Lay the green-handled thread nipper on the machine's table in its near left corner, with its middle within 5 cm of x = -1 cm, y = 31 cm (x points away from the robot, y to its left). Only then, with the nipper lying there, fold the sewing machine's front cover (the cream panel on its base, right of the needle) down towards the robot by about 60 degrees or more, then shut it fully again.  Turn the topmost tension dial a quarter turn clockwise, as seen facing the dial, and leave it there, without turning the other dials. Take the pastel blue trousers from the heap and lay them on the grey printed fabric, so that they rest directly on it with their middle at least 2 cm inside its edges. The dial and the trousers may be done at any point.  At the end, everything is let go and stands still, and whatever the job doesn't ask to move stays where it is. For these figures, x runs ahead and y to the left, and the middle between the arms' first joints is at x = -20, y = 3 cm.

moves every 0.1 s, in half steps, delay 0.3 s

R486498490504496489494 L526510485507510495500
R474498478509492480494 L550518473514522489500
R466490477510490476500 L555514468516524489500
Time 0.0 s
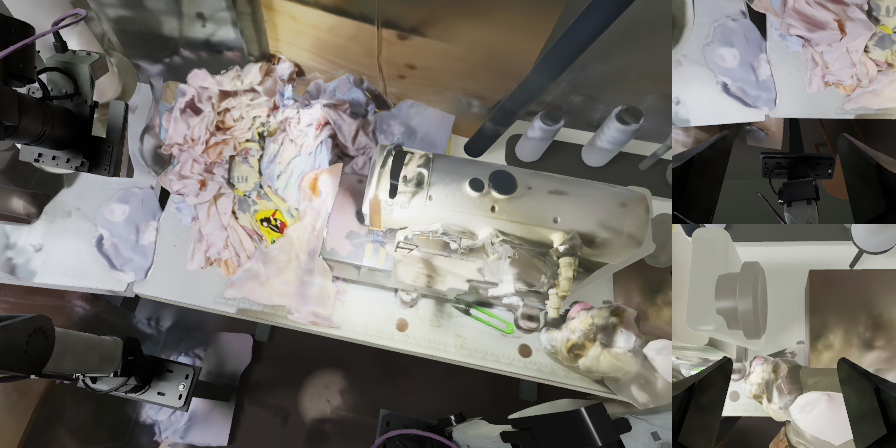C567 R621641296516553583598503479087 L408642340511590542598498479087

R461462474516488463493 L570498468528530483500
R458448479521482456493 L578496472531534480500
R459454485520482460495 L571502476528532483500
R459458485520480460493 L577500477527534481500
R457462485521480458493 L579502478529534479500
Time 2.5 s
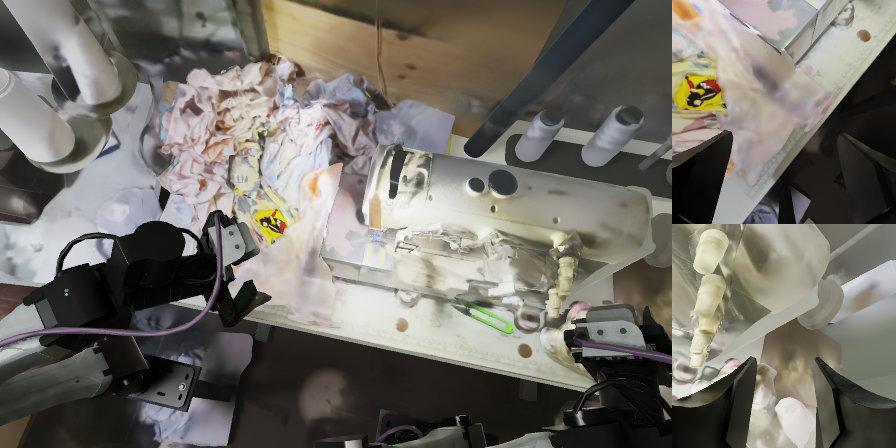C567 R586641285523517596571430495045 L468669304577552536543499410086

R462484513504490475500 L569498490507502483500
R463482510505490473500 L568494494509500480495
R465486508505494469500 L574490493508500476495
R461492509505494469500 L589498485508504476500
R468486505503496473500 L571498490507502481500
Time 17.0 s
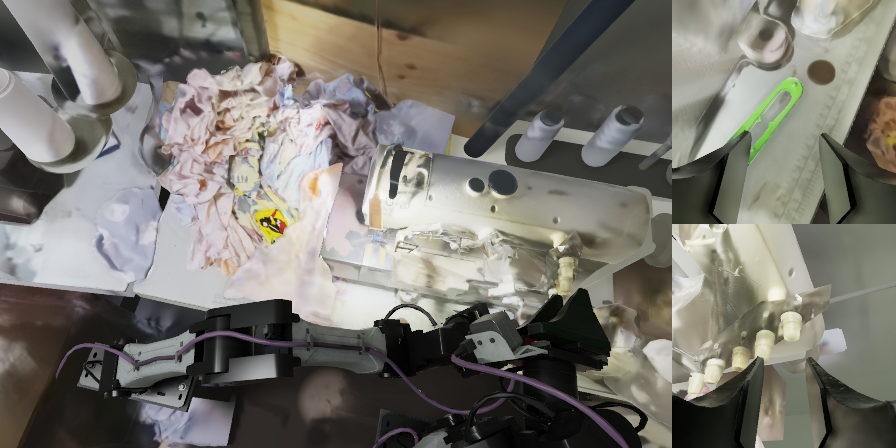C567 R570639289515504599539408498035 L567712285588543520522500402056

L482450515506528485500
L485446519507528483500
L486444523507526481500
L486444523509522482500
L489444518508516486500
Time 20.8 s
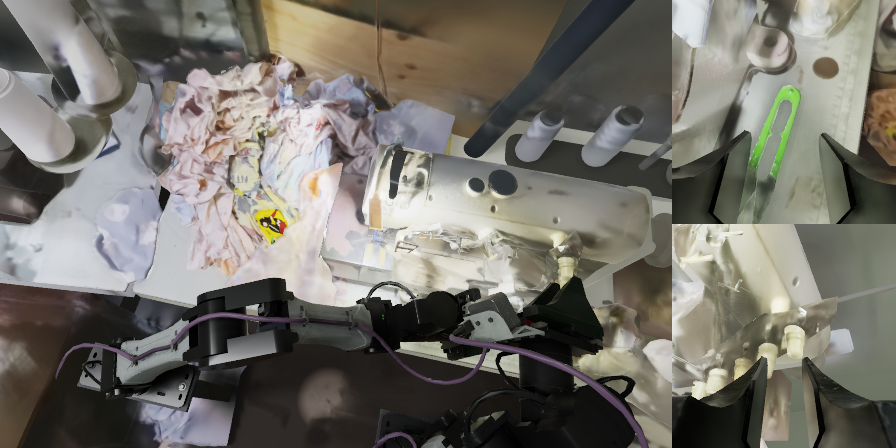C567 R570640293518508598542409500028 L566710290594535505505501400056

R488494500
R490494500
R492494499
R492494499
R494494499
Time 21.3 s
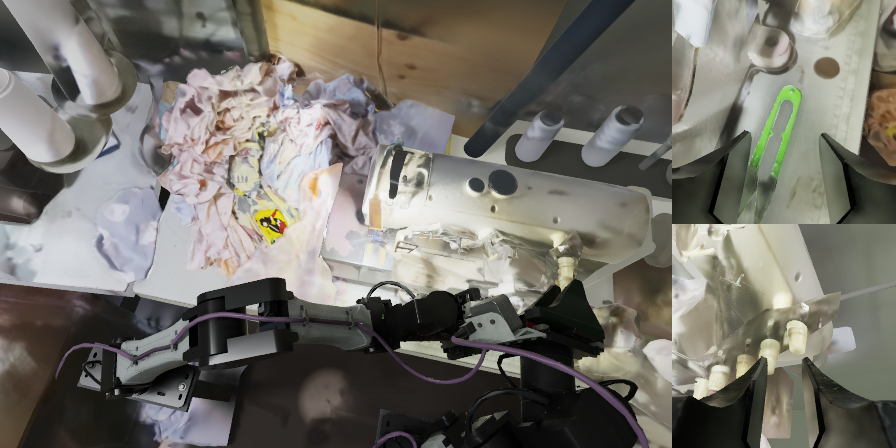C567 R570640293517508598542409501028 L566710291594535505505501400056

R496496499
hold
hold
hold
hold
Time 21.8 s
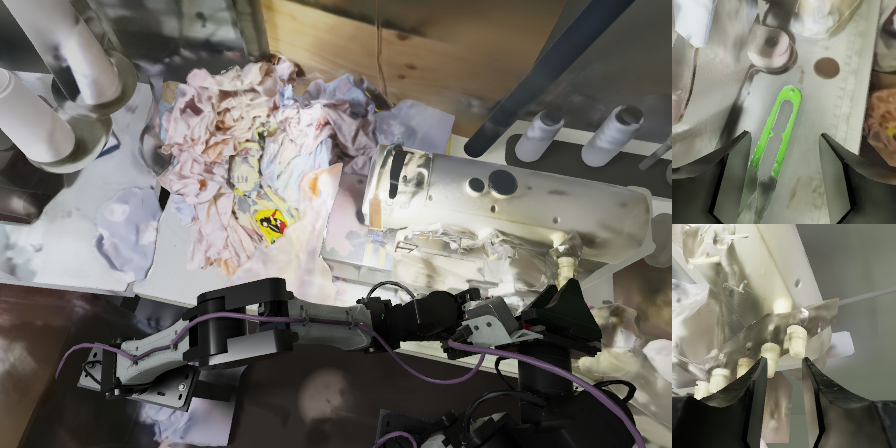C567 R568640293515507599541409501028 L566710291594534505505501400056

hold
R502492500502498498500 L505498507500494500500
R504486501505498495500 L510500512500488498500
R508484501505498495500 L510498512500490498500
R511484502507498493500 L510498510500490498500
R511488502505498495500 L510506509498492498500
R509494505 L512512508498492498500
R512498512502502498500 L511520506498494498500
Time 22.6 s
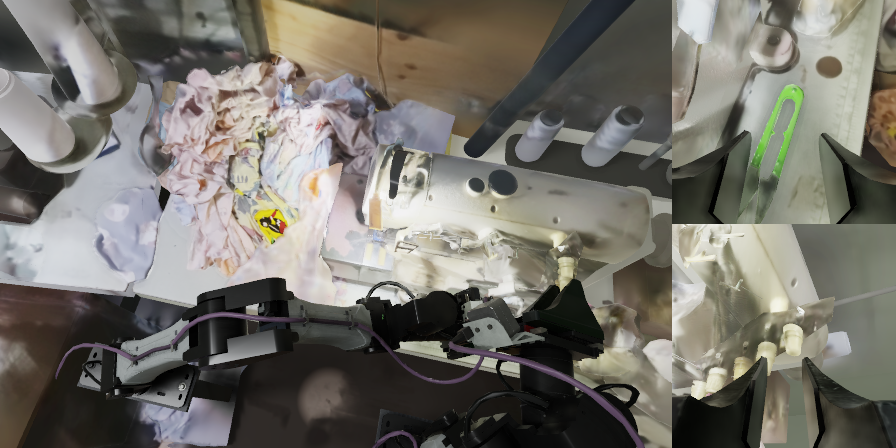C567 R569638292515506599540408499028 L566710291594535506506502400056

R517500517500506498500 L511528506498494498500
R522502523500506500500 L511536506498494500500
R528506522500510502500 L511542506498494502500
R533506517500512502500 L509538507498494502500
R527508518500510502500 L511528506498494500500
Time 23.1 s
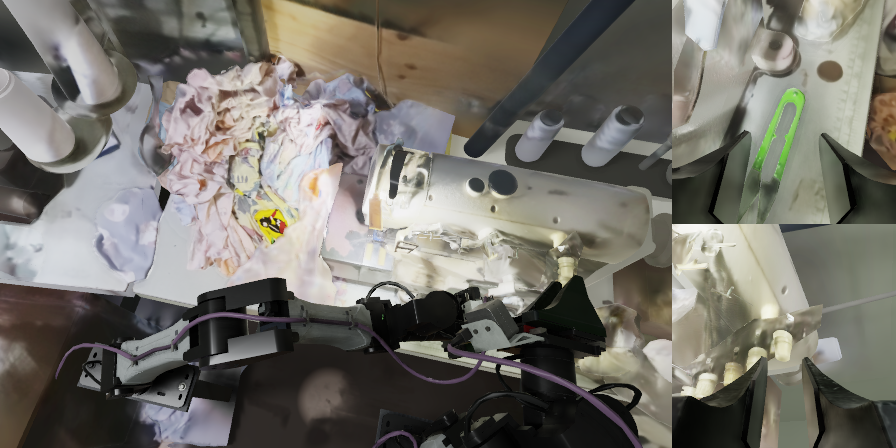C567 R568636294512504599537407499028 L566711291594533506506502400056

R525512518499508504500 L509522507498494500500
R522516521497506507500 L509522507498494500500
R521518517497506507500 L509522507498494502500
R520514513499508506500 L509522507498494502500
R521512506499508504500 L505522505498494502500
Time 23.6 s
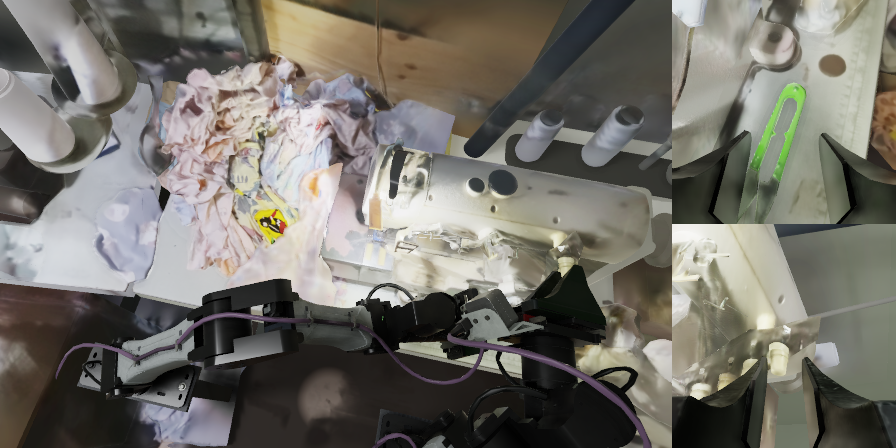C567 R568636297512504599536407499028 L567712291594533506506502400056

R519512507499508504500 L498522502497496505500
R521512506499508506500 L496522501497496505500
R521512506499508506500 L494522499499498506500
R517512505499506506500 L493522497499498506500
R511512504 L493520497499500506500
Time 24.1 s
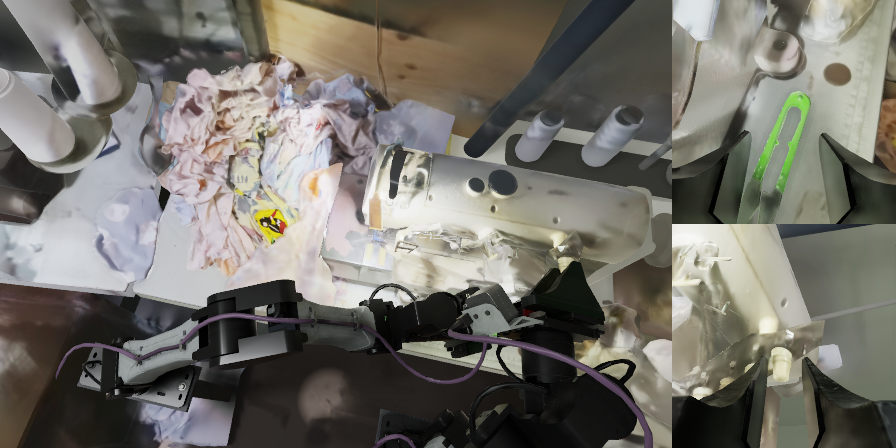C567 R569636298513504599536407499028 L569712292595531509509501400056

R504508501 L492520499499500506500
R500504502 L492520499499500508500
L491520497499500508500
L493520497499500506500
L492520499501500506500
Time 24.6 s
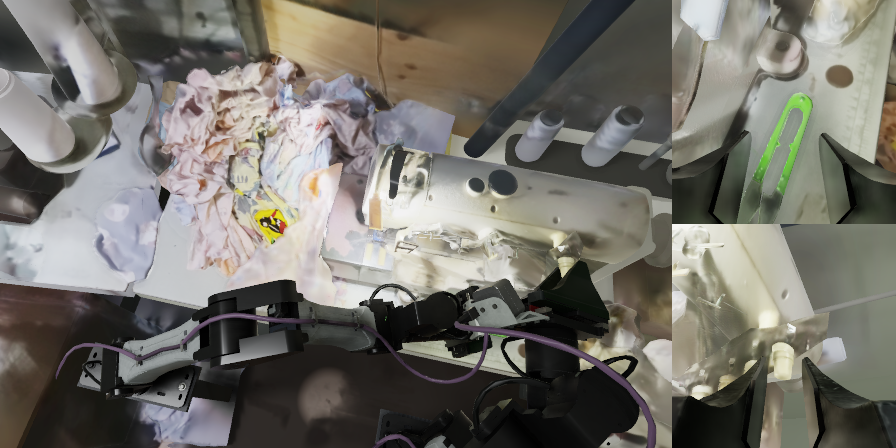C567 R571638298515505599539408498028 L569712293595531509510500400056

L492520501501500506500
L492518499501500506500
L492518499501500506500
L494518499501500506500
L492518501501500506500
L492518501501500506500
L494516501501500506500
L494516499
L494514499
L494514501
L494514501
L494514501
L494514501
L494514501
L494514501
L494514501
L494514501
R500500500500500500471 L494514501501500506460
R500500500500500500471 L494514501501500506460
R500500500500500498485 L494514501501500506460
R500502498500500500485 L494514501499500504482
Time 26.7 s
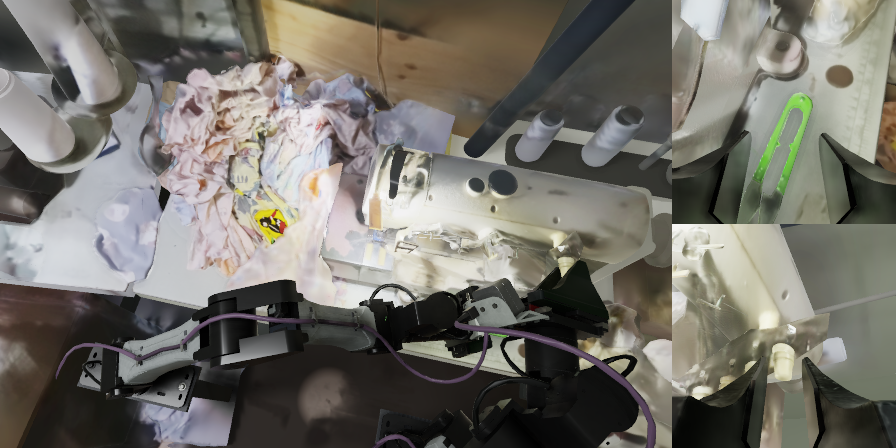C567 R571638298515504599539408498015 L569712292595531509509500400041

R500502500500500500485 L494514501499500504484
L494514501499500504484
L494514501499500504484
R500502500505502532490 L492492499
R500502498509502561490 L487472498
R500502500512504583490 L472458493
R496502501513502589490 L460448491
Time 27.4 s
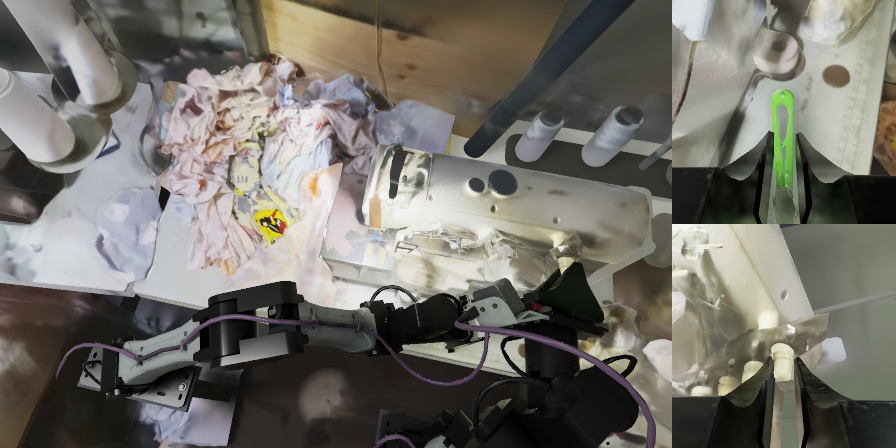C567 R571638298516504599540408498015 L569712292595531509509501400018

R496502501512502581490 L457440487
R496502501510500569490 L467432485
R496502501508500559490 L477428486499502494490
R496502501505500550490 L482422487498502490490
R496502501503500542490 L488420488500502488490
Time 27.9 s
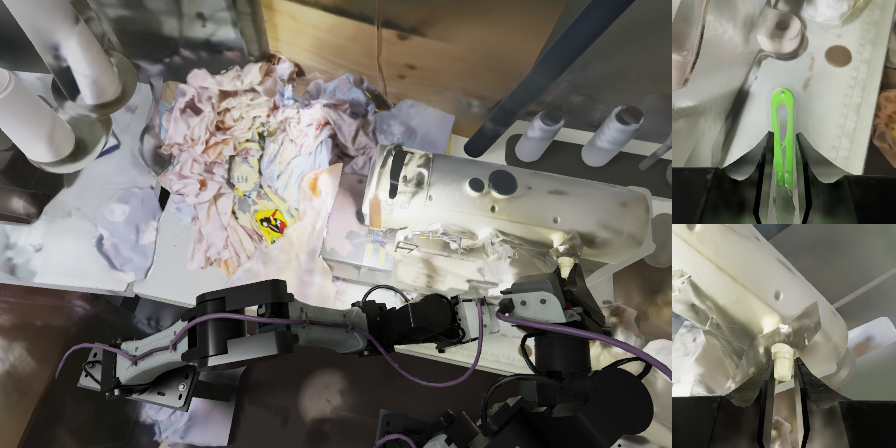C567 R571638298516503599575435490015 L562713292592537510511502401018

R496502501502498536490 L492416487500504486490
R496502501501498532490 L496412487499504484490
R496502501503498530490 L498408486499504482490
R496500501503498528490 L500406486499504482490
R496502501505500554490 L506406487499504480490
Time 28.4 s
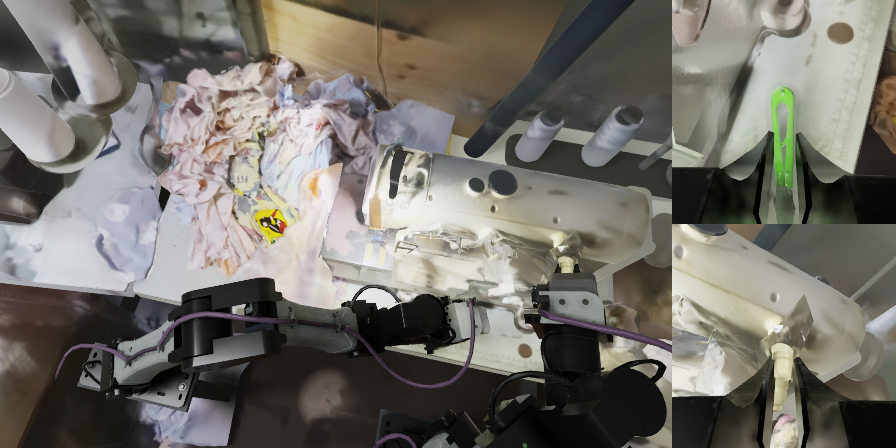C567 R571638298517503599588454487015 L557713291591540511511502401017

R496502501510500580490 L510406488499504480490
R496502501508500568490 L514406487500504478490
R494500501506498546490 L516406489500504478490
R496500501502498524490 L516406489500504478490
R496500501500498514490 L516406487500504478490
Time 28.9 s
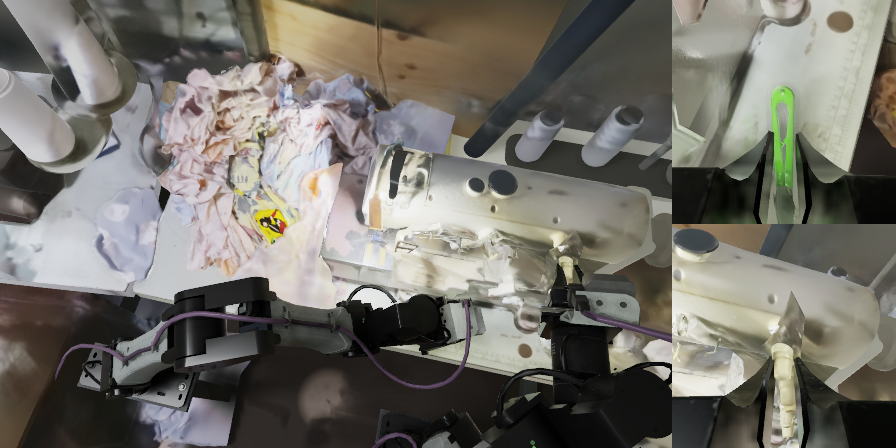C567 R571638298517503599597482484015 L555713291590542511511502401017

R496500501500498510490 L516408489500504478490
R496500501499496508490 L523410490500504476490
R496500501499496506490 L527412493500502476490
R496500501 L528420495500502476490
R496500501 L526436498500502478490
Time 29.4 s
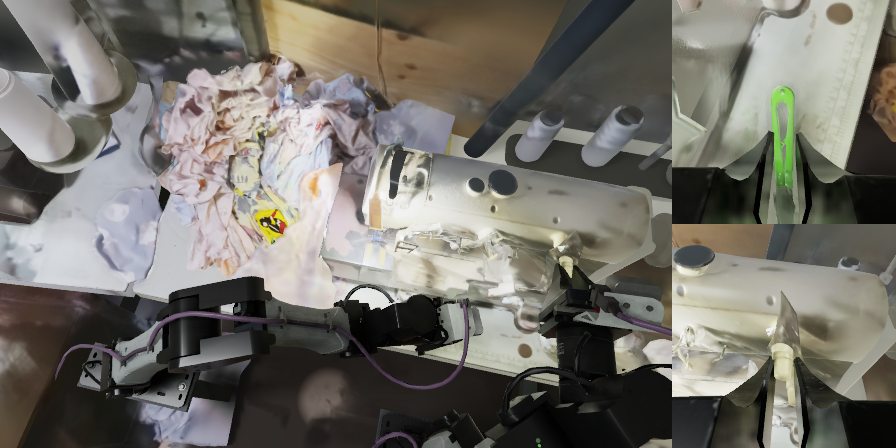C567 R572638298517503598598491483015 L553712290589544511511502401017

R496500501 L522454498499502482490
R496500501 L518470499500502486490
R496500501 L514478500498500490490
L512484500499500494490
L508488501
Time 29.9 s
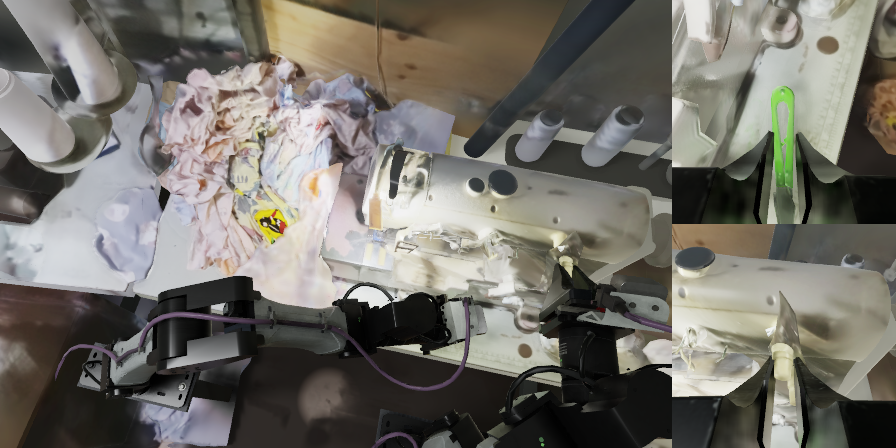C567 R572638298517504599598493484015 L555703290593536510510502401017

L506494501
hold
L500504500
L500504500
L498506500
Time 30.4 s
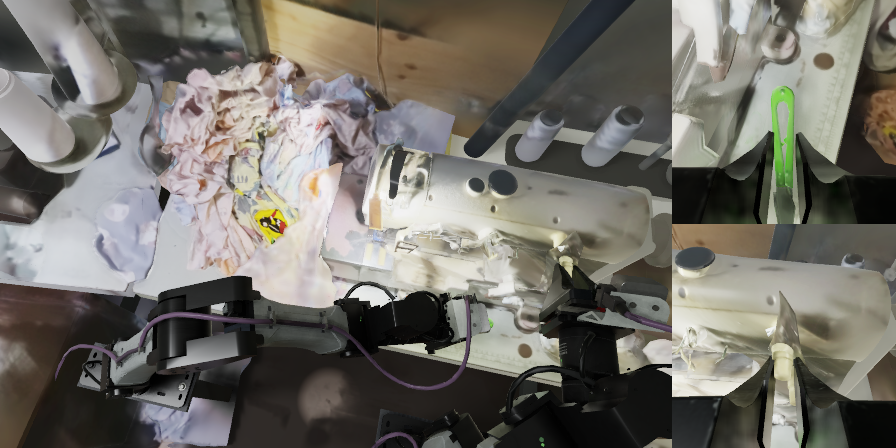C567 R572638298517504599598493484015 L557701290594534510510501401017

L498506500
L498508500
L498508500
L498506500
L498506500
L498506500
R498500500500500500517 L470496501500498500490
R498500500500500500517 L441486500500494500490
R498500498500500500515 L415476500500492500490
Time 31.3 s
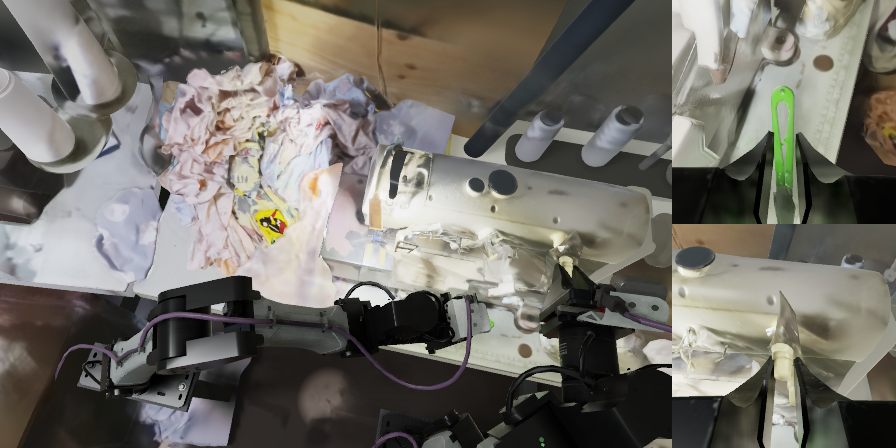C567 R571638298516504599598492484015 L557701290594533510510501401017

R506496497 L409462503499490496490
R508492499501506496500 L414454505501488494490
R508492499501506496500 L412462507501486494490
R508492499501506496500 L437480511502488498490
R502494489502504498500 L435486511500488500490
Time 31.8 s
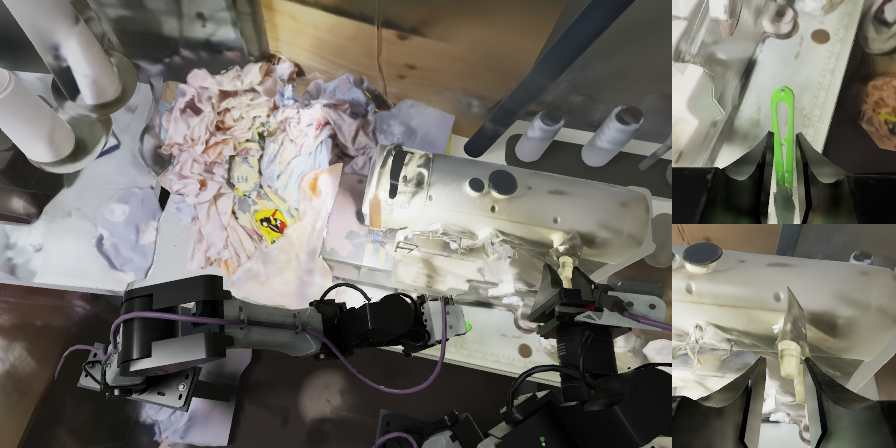C567 R570639298514505599599494487031 L543697288593535511511500401017

R495494481502500500500 L427490511500488500490
R487496474502496500500 L405490512500486502490
R482496479500494500500 L429490514500488500490
R476498480500492502500 L432490520500488502490
R478500477500492502500 L421500522499488504490
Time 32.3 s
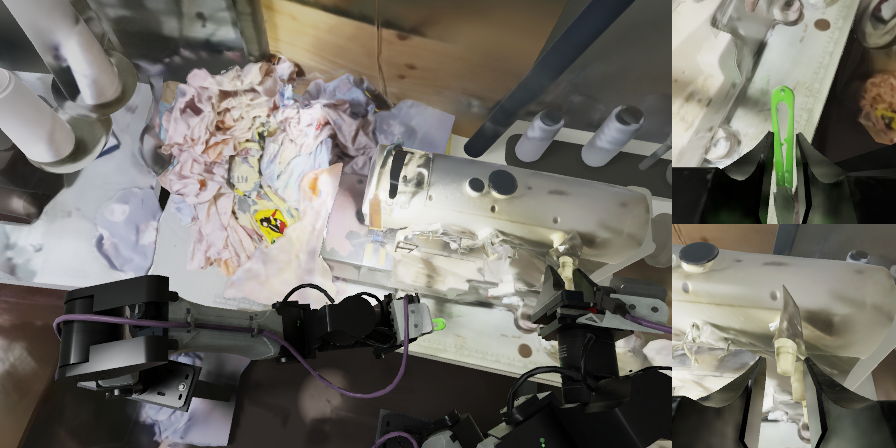C567 R571638296516505599599494484031 L529692288593535514515500401017

R483498470500496502500 L399508524499486508490
R481498481500494502500 L421514526500486510490
R479502483497496505500 L422516528500486512490
R479508483493500505500 L414526531498486514490
R484512476491506506500 L390532535497484517490
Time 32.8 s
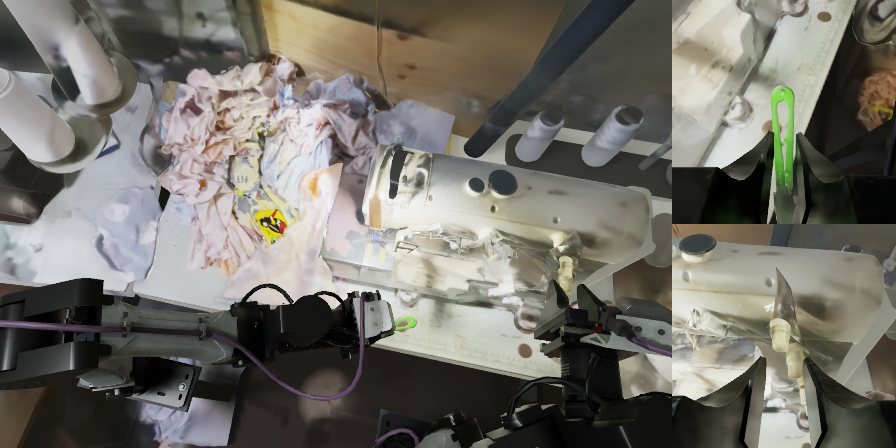C567 R571639292517505598599496483031 L517685288593531517518499402017

R485512482493504505500 L416530529498488514490
R482524489487506506500 L419530524496490515490
R475532496481508507500 L413536523497490517490
R477538498475514506500 L393538525495490519490
R487530494480516503500 L420536516497494517490
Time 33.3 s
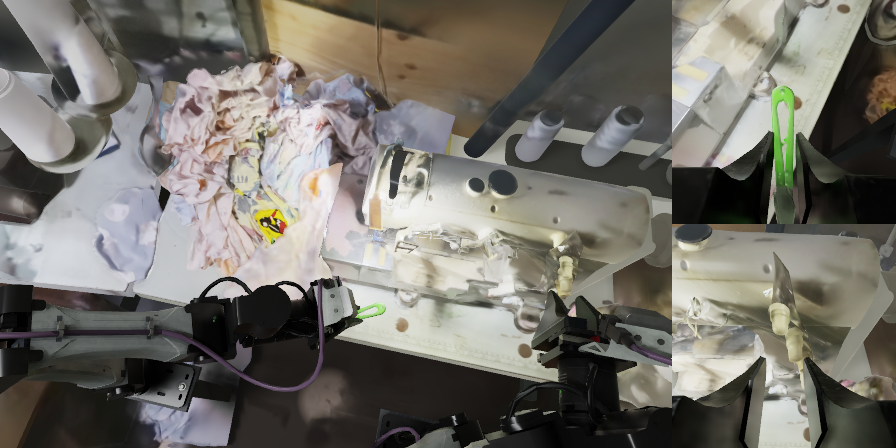C567 R570640289520510597598497480031 L505683292592532522523499403017

R495532493480518503500 L419538512495496519490
R497530492480520501500 L413546511494496521490
R487530498478516502500 L393546514494496521490
R488530500484514501507 L391542513493496519490
R494532499488516502507 L392546508494500521490
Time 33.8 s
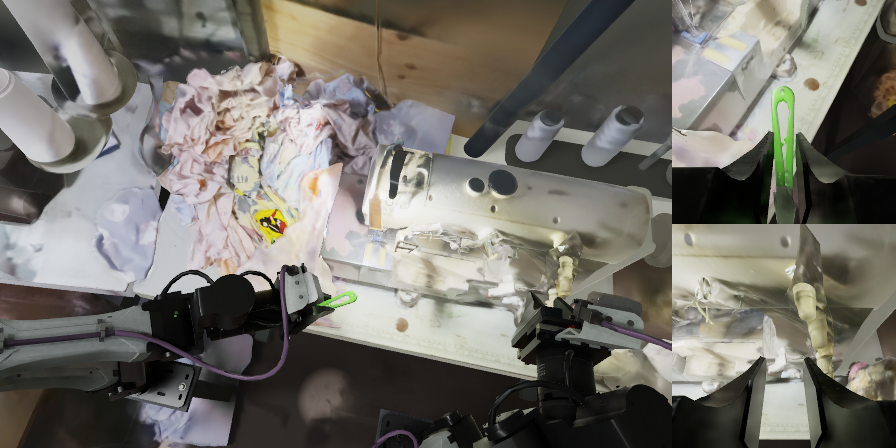C567 R564647291520524595598496480031 L489680297590534527530497405017

R496534499492518503505 L397554502492502522490
R494548503495516507505 L396562496490506522490
R499558504495516509505 L395566490487508520490
R505550505499516506500 L404566486487512518490
R506542509501516504505 L409570481484516515490
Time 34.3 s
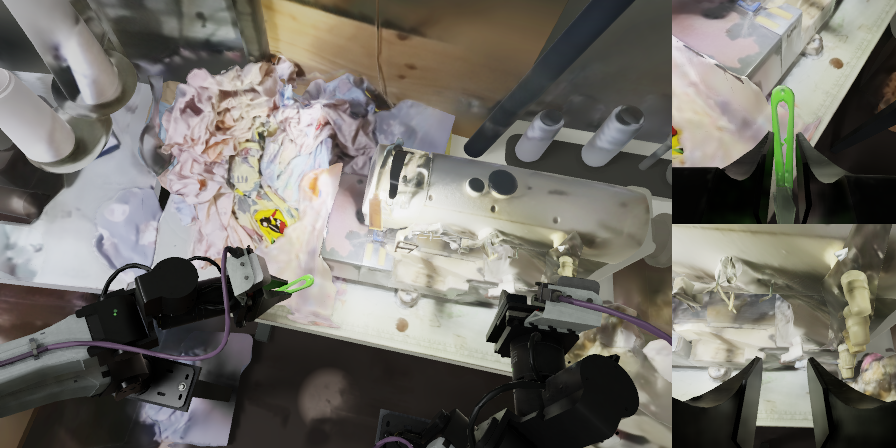C567 R558652293518531593598494482039 L473677302589533532535496407017

R504536511504514501505 L411576477480518514490
R502534514504512501500 L416574472479520510490
R504536513504514501505 L422572469480522503490
R503536516505514503505 L427564466483524497490
R503534516507514503500 L437556464485524493490
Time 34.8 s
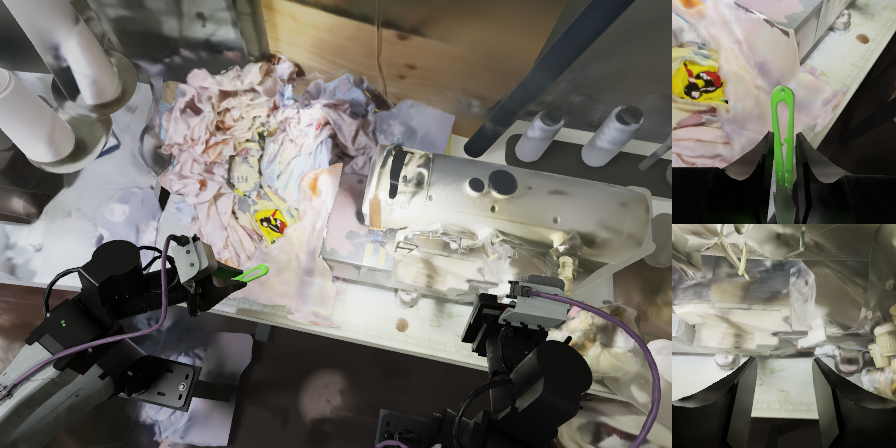C567 R554663294518538591598497482046 L453680308586535537541495409017

R502534514507512503500 L443552463485526493490
R498534514507510505500 L448536466491526493490
R493536515505508505500 L445526475499522492490
R496522513505508505500 L465516472503518491490
R504506511509508503500 L472524476507516493490
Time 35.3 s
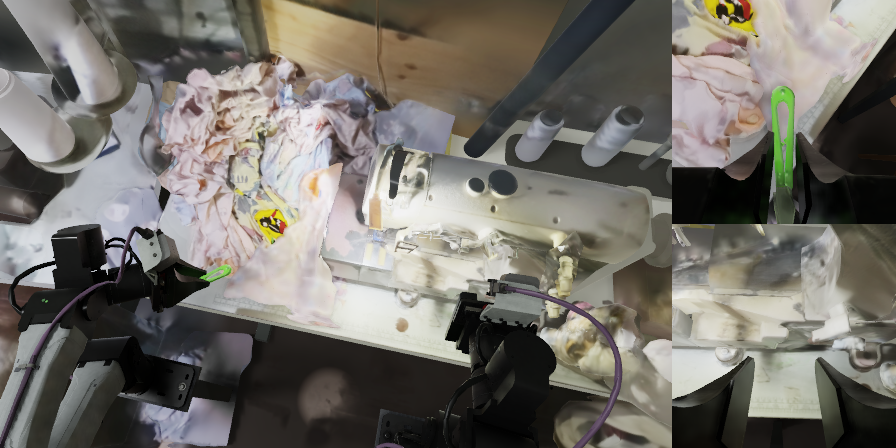C567 R551673295518542589598498482050 L435690310585541532540488409017

R512494510511510502500 L481526481511516494490
R512494508511510502500 L483526487511514496490
R511496506509508503500 L486524488508510497490
R511498506508508501500 L493516485501508496490
R509498505506506501500 L502518477495506493490
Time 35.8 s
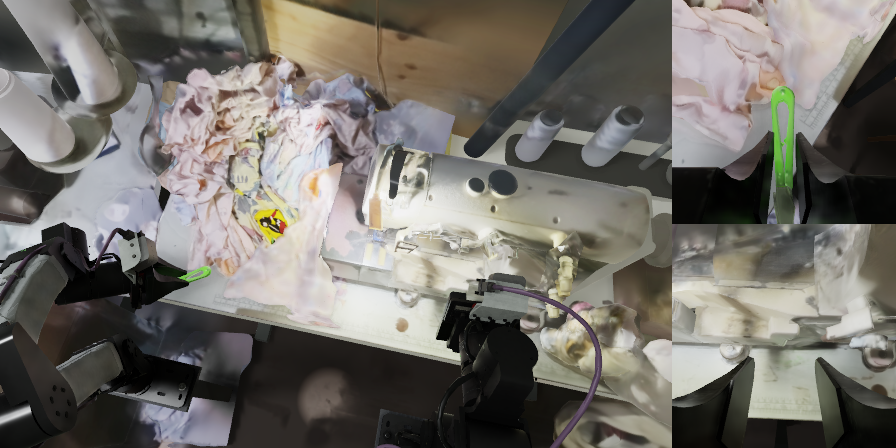C567 R549676296516543589599499483050 L425698313586541530535494406017

R505496503504504501500 L508518474490504491490
R503494504 L511520472488502490490
L511520472488500490490
L513522469486500488490
L517526467483500487490
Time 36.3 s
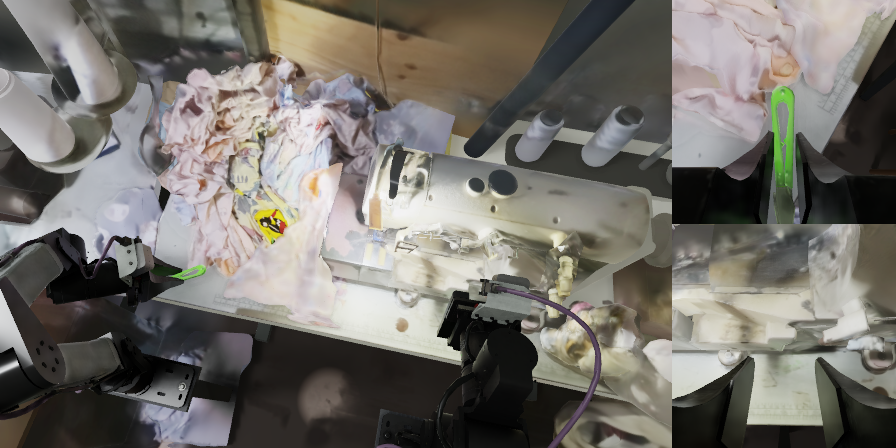C567 R550676297518540590598500480050 L422701315586542529531502405017

L520526462482500487490
L520520462482500487490
L520514462482500487490
L520510462482498487490
L520506460482498487490
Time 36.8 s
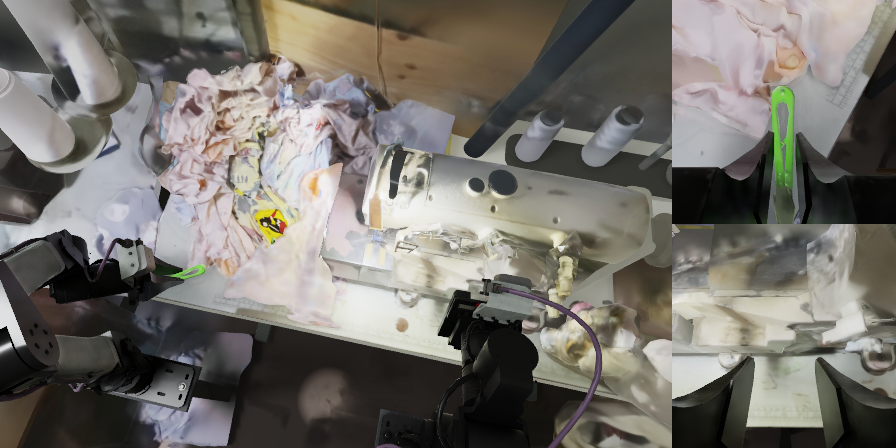C567 R551676297519539590598501479050 L421705315586542530531503405017

L521506460482498487490
L521504460479498485490
L520502464482500487490
L516498473484500489490
L513494480488500492490
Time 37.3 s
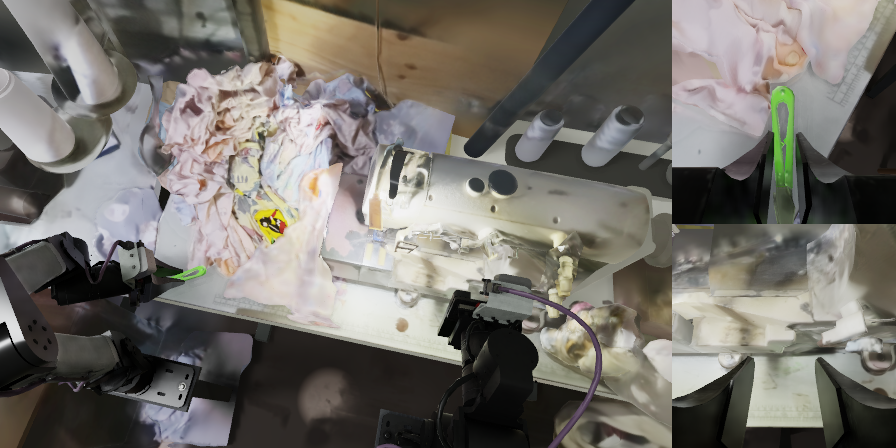C567 R551676297519539590598501479050 L422706314586541529531502405017

L509494484491500493490
L507494491493500495490
L503496495
hold
hold
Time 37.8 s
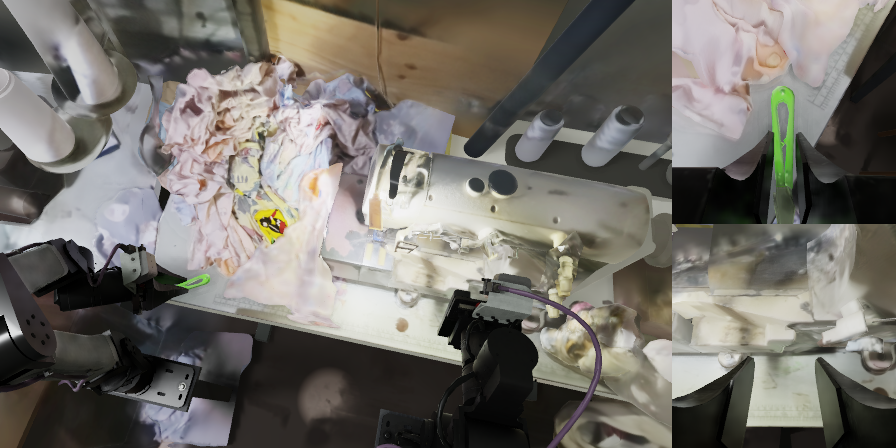C567 R551676297519540590598501479050 L424706311588539527531494405017

hold
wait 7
R499512504504500499500 L491516516504500501490
R497524509506500499500 L483532529509500503490
R496534515508500497500 L483538529509500505490
R499540516511502496500 L483534529511498506490
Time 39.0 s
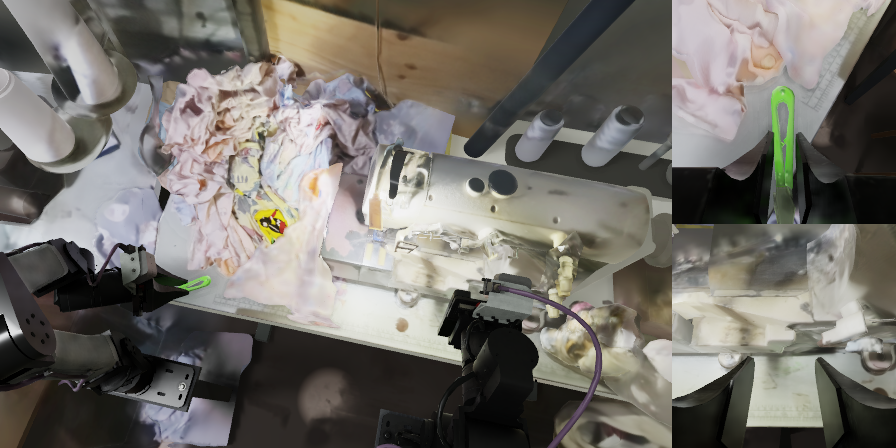C567 R551676297519540590598501479050 L424706310589539526531492405017

R497532521516502497500 L486520523513498506490
R500526522520502497500 L491512516509498505490
R500522526520502499500 L492506512507500503524
R498522527520502499500 L494504511507500503524
R498514527520502499500 L498474502500500500520
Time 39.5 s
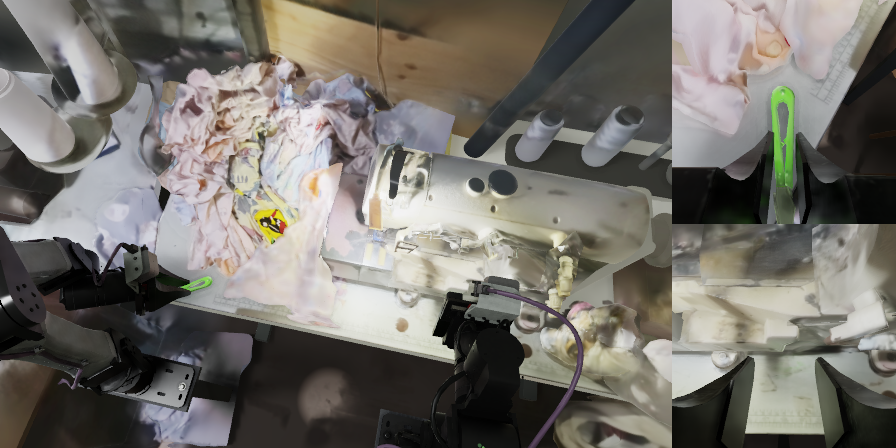C567 R550684299519539590598499480050 L423711312589538526531491405017

R498510527518502499500 L503444495495500497500
R501502520514502500500 L503444493
R501504520512502500500 L501440504502500502500
R501508520510502500500 L498440513509500507500
R503514518508502501500 L507428527509494517500
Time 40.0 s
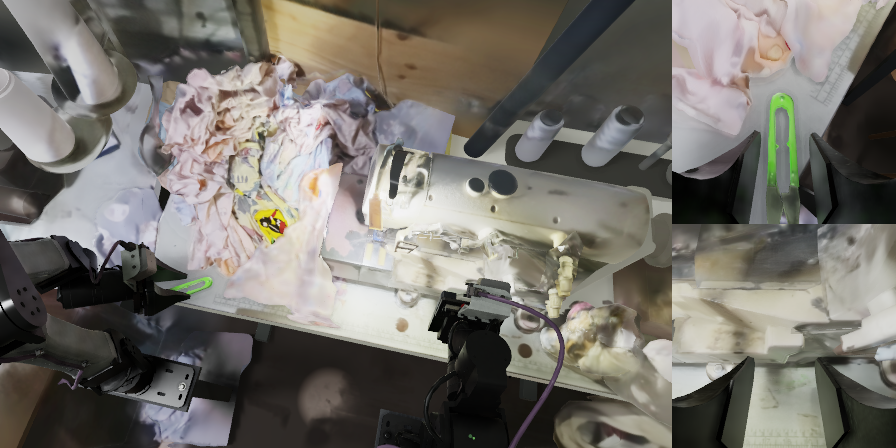C567 R550688302520533592598499479050 L423707312589538525531491405040

R501514516506500501500 L520420533504488522500
R501510516508500501500 L532420533497482521500
R498508513508500501500 L530426544492474522508
R497508507 L526432554488466522508
R497506505 L525430565490462526506
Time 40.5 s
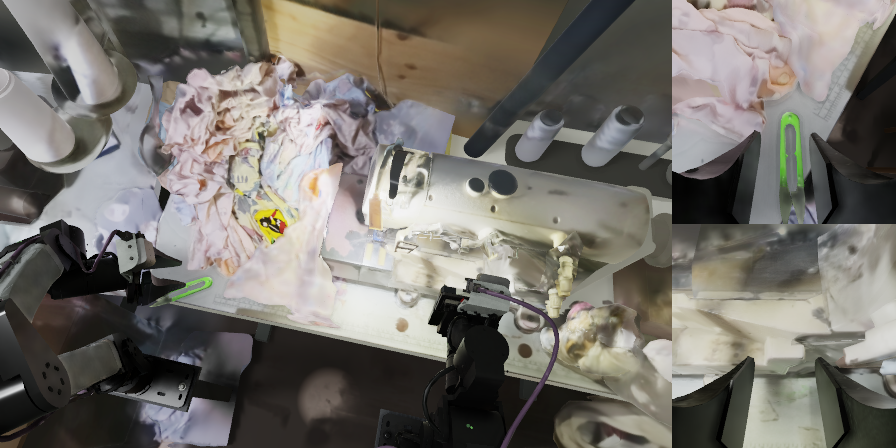C567 R551689305520531593598499479050 L426693314585545528531502405040

R498506502 L509446561497464519500
R498508502 L508440568501462520505
R498510500 L514434571504462524500
R500508500 L531418576511466527500
L534416590511462529505
